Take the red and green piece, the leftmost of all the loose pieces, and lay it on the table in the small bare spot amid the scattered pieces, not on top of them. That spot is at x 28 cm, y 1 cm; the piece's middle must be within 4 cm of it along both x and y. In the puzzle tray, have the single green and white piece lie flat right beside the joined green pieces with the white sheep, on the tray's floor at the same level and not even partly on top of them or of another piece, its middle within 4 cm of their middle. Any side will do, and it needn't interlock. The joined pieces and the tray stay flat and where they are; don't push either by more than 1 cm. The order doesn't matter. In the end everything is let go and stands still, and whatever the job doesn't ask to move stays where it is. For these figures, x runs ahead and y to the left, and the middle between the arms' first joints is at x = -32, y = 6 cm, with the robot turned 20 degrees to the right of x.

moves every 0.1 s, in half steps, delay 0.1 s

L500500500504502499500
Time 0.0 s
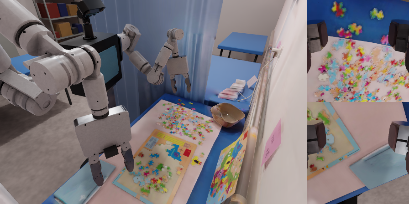C535 R466647343501600498411500455101e394494357 L559675545524597490590474464102e501633521

R494502502 L492502496509504497500
R494502502 L490506497518508491500
L490508497525512487500e447560517
L488512496532516482500e431580531
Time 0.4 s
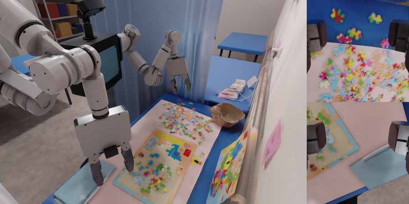C535 R466647343501600498411500455101e394494357 L559675545529596498586472458102e494638520

L487516505539518479500
L484520504544520476500
L485522499548522474500e382594574
L480526499551524475500e392592609
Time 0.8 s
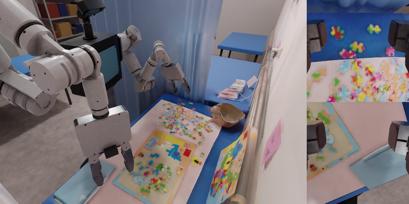C535 R466647343501600498411500455101e394494357 L559677545547586520575473439102e474655529

L485526505554526472500
L482530502556526472500
L482534504556524472500
L485532505551524471500
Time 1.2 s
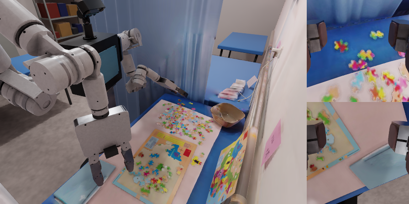C535 R466647343501600498411500455101e394494357 L557682545569561538557486419102e453670554

L488528507547526472500
L489528506532530471500
L489526506517534471500
L490522508513530476500
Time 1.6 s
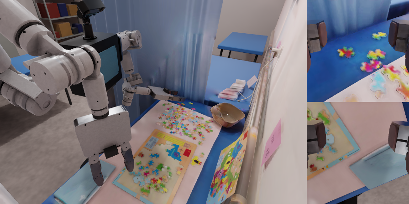C535 R466647343501600498411500455101e394494357 L556688546588533535538498407102e444673583

L492520507510524481500e454474602
L497512503505516485500e446476562
L492514507505510492500
L497502503502504495500
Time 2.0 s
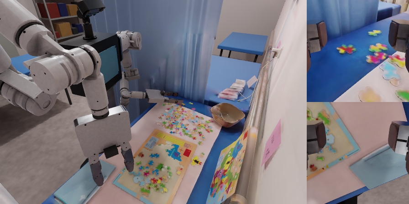C535 R466647343501600498411500455101e394494357 L555692547596519522522499402102e437669603

Le487498500
L497496499e485498495
hold
hold
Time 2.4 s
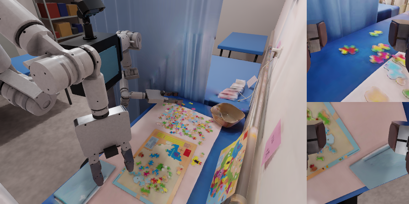C535 R466647343501600498411500455101e394494357 L555692548596518520521501402102e436668606

hold
hold
hold
hold
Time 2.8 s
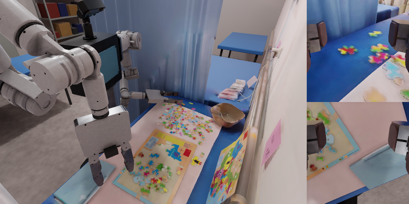C535 R466647343501600498411500455101e394494357 L555692547596517520521500402102e435667606

hold
L505504507502502499460
L510506516503504497460
L513512523504508492500e487482541
L516518528507510489489e483478548
L509526526507508489493
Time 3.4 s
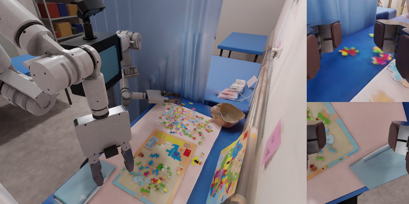C535 R466647343501600498411500455101e394494357 L557693550598513516517500401054e435666611

L507524514505508490506
L504520505504506494500
L503514503e477494500
L502506499e473496495
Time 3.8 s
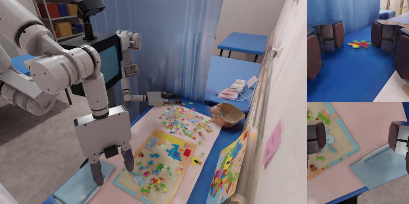C535 R466647343501600498411500455101e394494357 L559698553599507512512503401053e435663616

L497506503
hold
hold
hold
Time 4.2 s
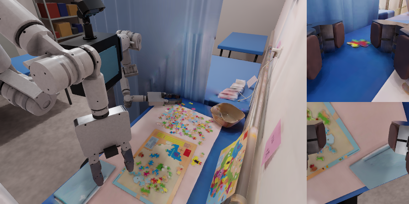C535 R466647343501600498411500455101e394494357 L559698553599507512512503401052e432663615

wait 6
L501500497
L501500496
hold
L499502498
L500504500e483498495
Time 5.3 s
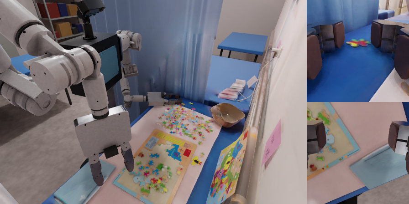C535 R466647343501600498411500455101e394494357 L558698553599507512512503401052e432663615

L500506500e481496494
L499506503
hold
hold
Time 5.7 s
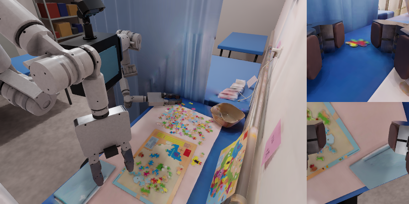C535 R466647343501600498411500455101e394494357 L559698553599506512512502401052e430663614

hold
L500500500499502498495
L500500500499502498495
hold
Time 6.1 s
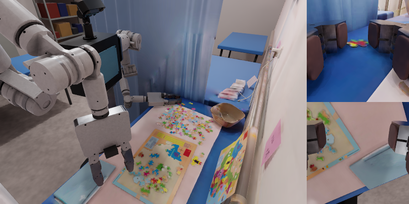C535 R466647343501600498411500455101e394494357 L558698552599506512512502401044e430663614

hold
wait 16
L500492500
L500484500
L503472497499502504500
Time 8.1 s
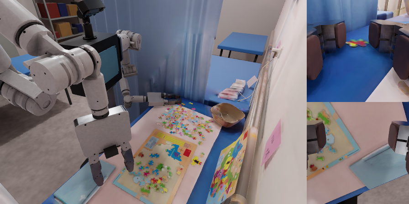C535 R466647343501600498411500455101e394494357 L558698552599506511511502401045e430663615

L504464492500504506500
L503466490499504504500
L505476490499504504500
L504486494
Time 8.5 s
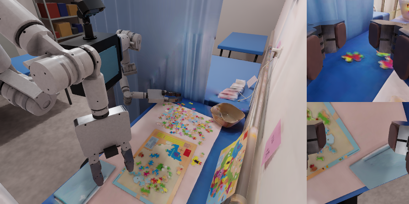C535 R466647343501600498411500455101e394494357 L559692550599510509508502400045e429661617

L502496499
hold
hold
L499504503500500500507
L498508505500500500507
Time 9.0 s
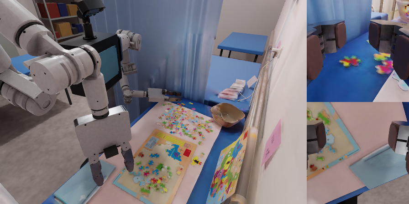C535 R466647343501600498411500455101e394494357 L559690549599510508508502400048e429661618

L497516510501498497500
L495520510501496496500
L496524508501494496500
L498524505501494496500
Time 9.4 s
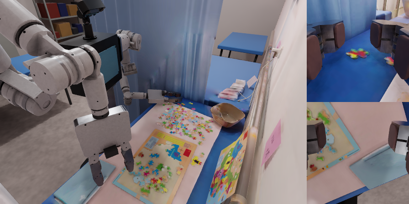C535 R466647343501600498411500455101e394494357 L559694552599509510510503401051e430661618

L499522503
L500520500
L500514500
L500508500
